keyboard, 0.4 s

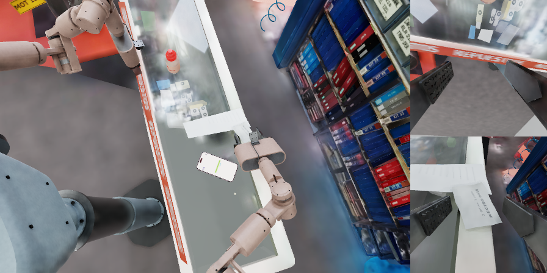R 162 975 267, -16 69 70, 97 0 23, 81. L -270 879 522, -1 100 0, 43 1 -90, 82. Camera 993, 0 97 26, 100 0 0

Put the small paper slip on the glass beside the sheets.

R> a18 s3 L> x1
